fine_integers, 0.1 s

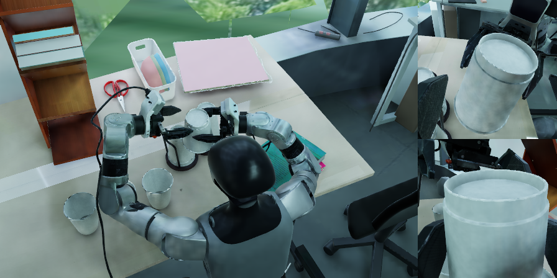R 294 -7 283, 37 93 0, 92 -37 12, 70. L 297 27 315, -3 -97 -23, -99 0 13, 84. Camera -391 246 1117, 58 -25 -77, -38 -92 1
29435,-704,28283,-14399,-11125,-15732,6963,29724,2750,31541,14278,-12886,9859,8363

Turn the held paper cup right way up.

29439,-725,27955,-11967,-16277,-19372,6323,29793,3088,31762,14300,-12668,9801,8408
